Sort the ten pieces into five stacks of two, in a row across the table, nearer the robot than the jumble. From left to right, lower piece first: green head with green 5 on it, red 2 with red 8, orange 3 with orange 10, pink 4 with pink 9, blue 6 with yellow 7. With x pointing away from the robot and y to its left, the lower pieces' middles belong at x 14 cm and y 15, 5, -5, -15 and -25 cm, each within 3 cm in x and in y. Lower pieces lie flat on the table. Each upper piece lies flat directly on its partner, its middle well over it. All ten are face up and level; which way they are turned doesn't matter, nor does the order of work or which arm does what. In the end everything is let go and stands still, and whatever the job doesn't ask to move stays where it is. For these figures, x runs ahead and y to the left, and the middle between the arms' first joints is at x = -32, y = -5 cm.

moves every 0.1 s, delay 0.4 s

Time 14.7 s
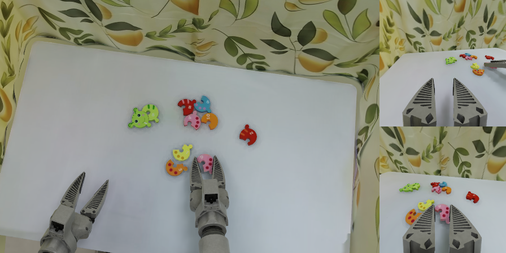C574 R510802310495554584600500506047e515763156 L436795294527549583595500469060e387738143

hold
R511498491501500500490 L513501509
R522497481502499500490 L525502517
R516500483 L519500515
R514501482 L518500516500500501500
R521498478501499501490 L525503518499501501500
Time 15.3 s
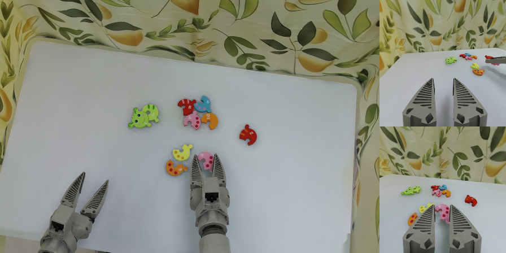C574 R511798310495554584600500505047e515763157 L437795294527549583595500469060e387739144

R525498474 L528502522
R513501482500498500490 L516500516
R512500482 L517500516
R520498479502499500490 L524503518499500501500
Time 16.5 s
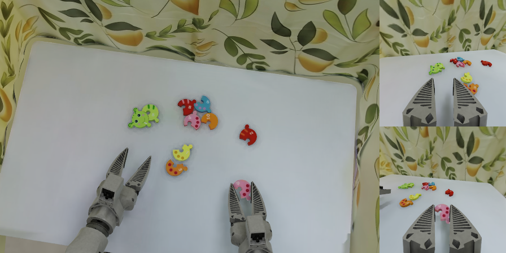C574 R536795289493549587600500508047e525750132 L466797312529551581594499466060e398764174

L529500523
L517499515
L518500515500501501500
L525503518
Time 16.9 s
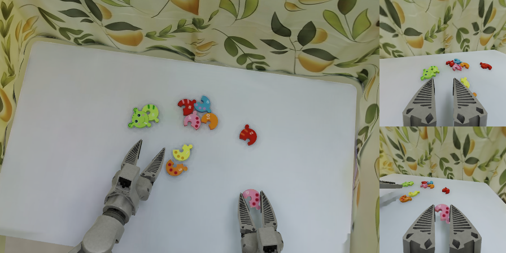C574 R541795284492549587600500510047e526746128 L475798318529552580594499466060e404768184

L527501521
L518499515500500501500
L515499512
L514501511
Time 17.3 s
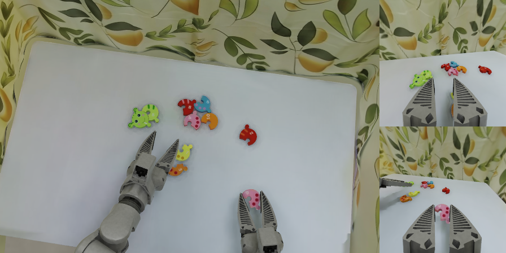C574 R541795284491549587600500510047e526745127 L485799325530553579594499465060e411771193

L514500511499501501500
L511499510
L510499507
L509500505
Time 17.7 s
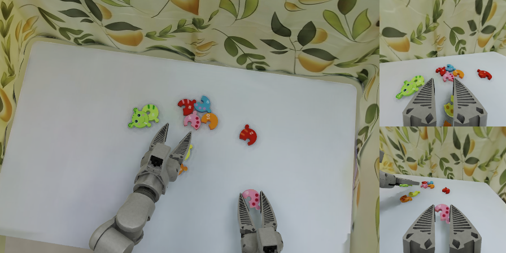C574 R541795284491548587599500510047e526745127 L493799330530553579594500465060e418772201

L506500505
L504500504
L504499504
L504499504
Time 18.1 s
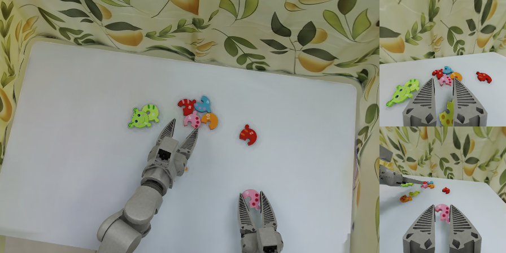C574 R541795284491549587599500510047e526745127 L498799333531554578593499464060e421772206

L504499504
L503499504
L501499503
L500499502
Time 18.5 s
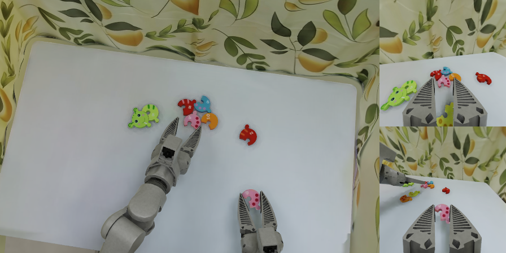C574 R541795284491549587599500510047e526745127 L500800334531554578593499464060e423772207

hold
hold
hold
hold
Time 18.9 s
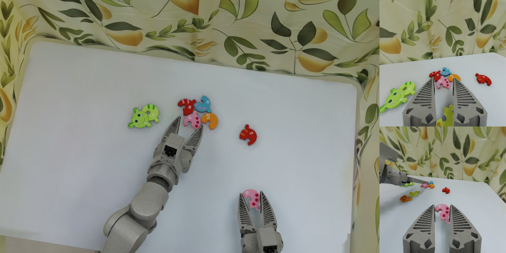C574 R541795284491549587599500510047e526745127 L501799335531554578593499464060e424771208

hold
L502509505
L504518510
L503521509
L501520506
L500515503
L499511502
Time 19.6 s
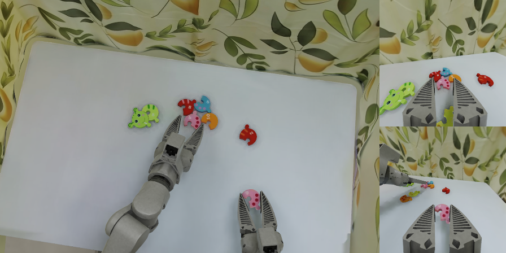C574 R541795284491549587599500510047e526745127 L501802337530554579593500464060e424771209

L499506501499500500480
L499503501499500500480
L500501500500500500492
L499502499500500500493
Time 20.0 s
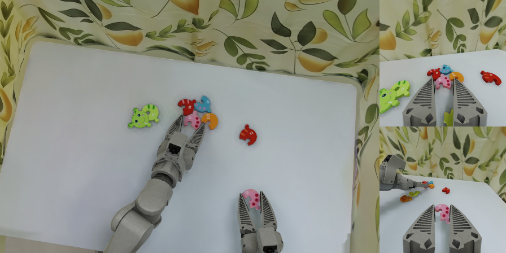C574 R541795284491549587599500510047e526745127 L502808339530554579593500464060e423771210

L499502499500500500493
L499502499499500500493
L500495499499500500481
L500487500
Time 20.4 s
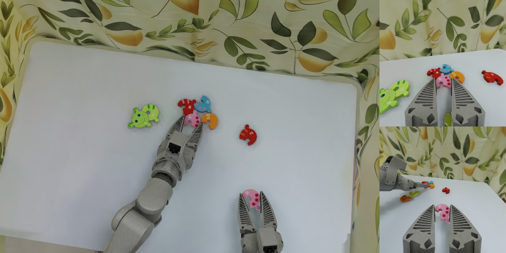C574 R541795284491549587599500510047e526745127 L502809340530554579593501464048e423771210

L500475501
L500467501
L500477501
L501491501
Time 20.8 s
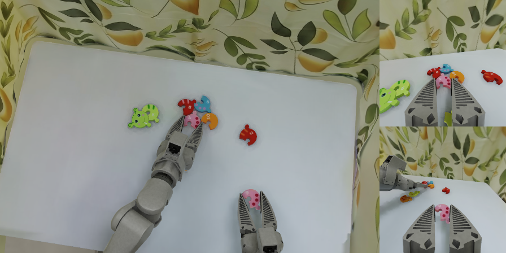C574 R541795284491549587599500510047e526745127 L502808339530555578593501464048e424771210

hold
hold
hold
L505499486500503500490
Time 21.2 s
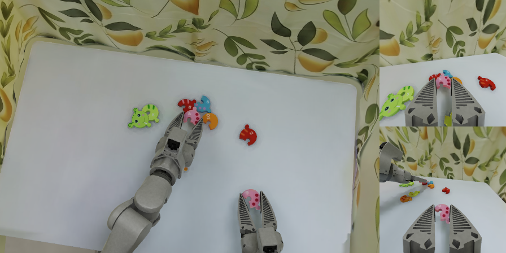C574 R541795284491549587599500510047e526745127 L502799339530555578593500464048e425771212

L511499472500506500490
L508502476500505500490
L508503475500505500490
L511502469500507499490
L513502464499508499490
L508502477499505500490
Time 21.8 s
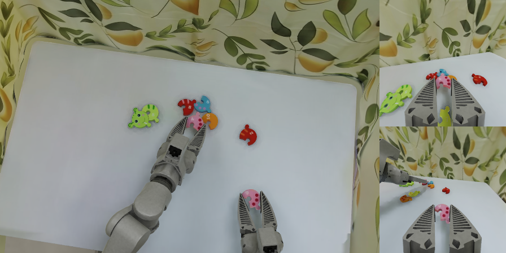C574 R541795284491549587599500510047e526745127 L504798334533554577592501460048e423771210

L508503475500505500490
L511503468500507500490
L513503463500508500490
L508502477499504500490
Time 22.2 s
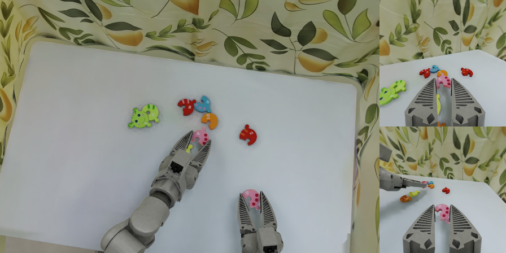C574 R541795284491549587599500510047e526745127 L508798323540554574588500453048e418772204

L507511479499504500490
L509518475500505500490
L506515481500504500490
L501515491
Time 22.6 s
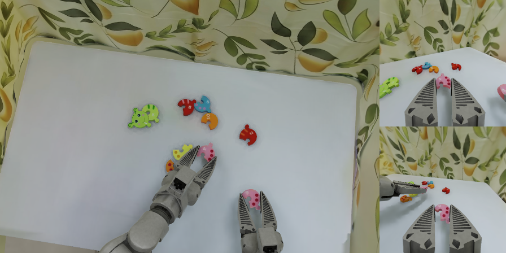C574 R541795284491549587599500510047e526745127 L512799312546554571584500445048e414772200

L501516496
L501516497
L500512498
L500506498500501500514
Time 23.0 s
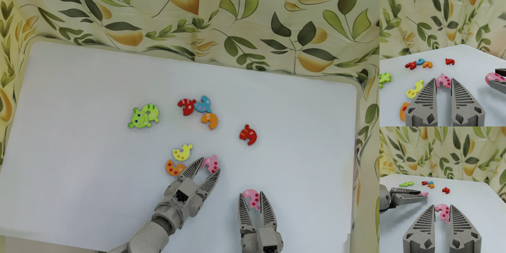C574 R541795284491549587599500510047e526745127 L515803305549554568581500441048e410771196

L500503498500501500514
L500501500500500500512
hold
hold
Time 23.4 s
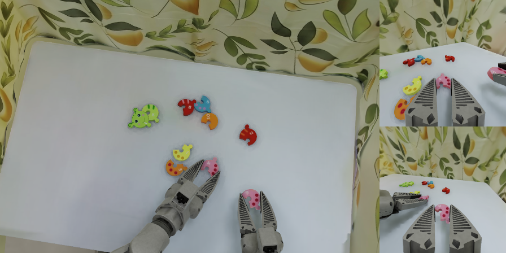C574 R541795284491549587599500510047e526745127 L515808304550554568581500441048e409771195

hold
hold
L499493500
L499485500
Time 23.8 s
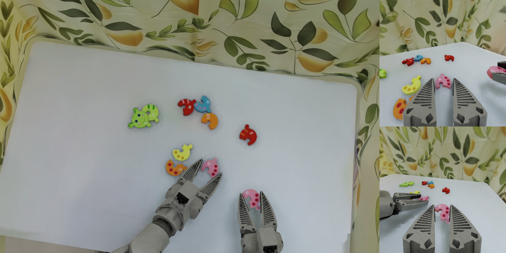C574 R541795284491549587599500510047e526745127 L515809304550554568581500441059e408771195

L498476498
L496469496
L498479497
L500492500
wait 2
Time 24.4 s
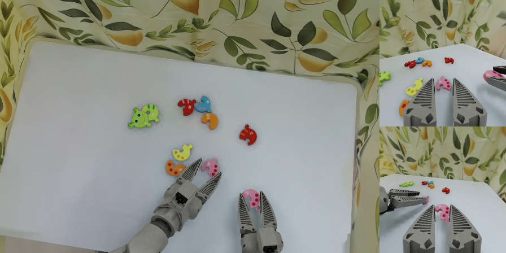C574 R541795283491549587599500510047e526745127 L514802303550554568581500441059e409771195

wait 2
R491502509 L485499498500498500500
R481504518 L470498496501497500500
R486502516499500499490 L475501496
R486501518 L477502494500498499500
R480501522499500499490 L470500494500496499500
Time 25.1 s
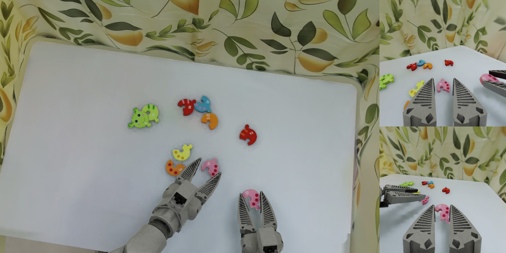C574 R540795284491549587599500510047e526746128 L513798303549554568581500441059e409771195

R477502525 L465500492500496499500
R487500518 L478501493
R487501518499500499490 L479501493500498500500
R481503522 L471499494500497499500
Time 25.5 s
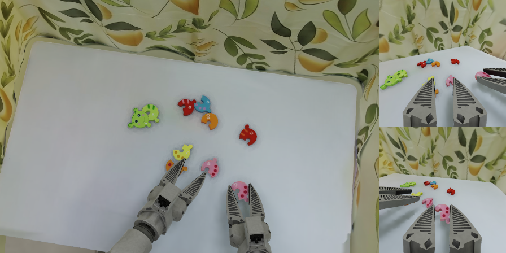C574 R532797290491550586599501510047e525751134 L501798302546553571584501445059e403769189

R478501526499500499490 L465500493500496499500
R488499518 L479501493
R492500515 L480501493499498499500
R489504514499500500490 L471499495500497499500
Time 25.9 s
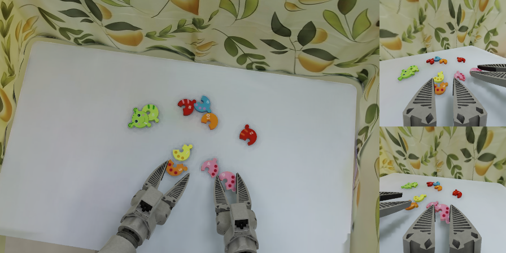C574 R524798298491552585599500511047e524757142 L490797301543552574586501449059e397765180

R486505516 L466500493500496499500
R493502512 L480501493
R498504507 L480501493500498499500
R499508504 L471499494501497499500
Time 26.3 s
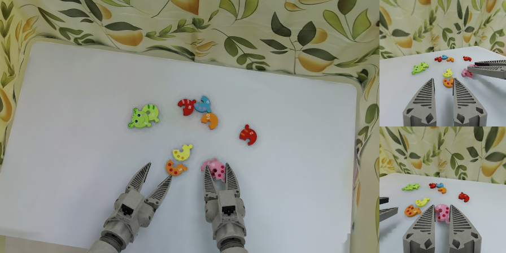C574 R517799304490553584599500511047e522762150 L478797300539552576589501454059e392761172

R498508504 L466500492500497500500
R499505503 L480501493
R500503502 L480500494500498499500
R500503501 L471498495501496499500
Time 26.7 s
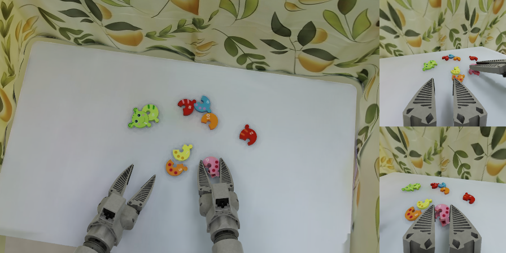C574 R514802308490553584599501511047e521764154 L466796299536551579591501458059e387755164

R501504501 L466499493500496499500
R501503500 L479501494
R501502500500501499514 L479500494500498499500
R501502500499501499514 L473499495500497499500
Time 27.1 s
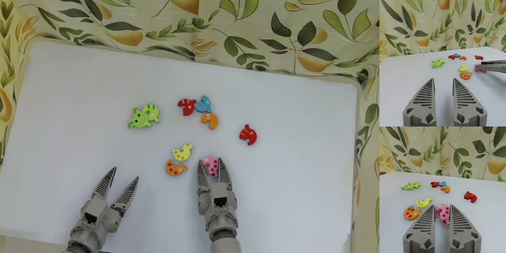C574 R514804309490553584599501511047e521764154 L454796297532550580593501462059e385748156

R501501499499500500512 L473501494500496499500
L478501495500497499500
L487501496
R499493501 L496501498
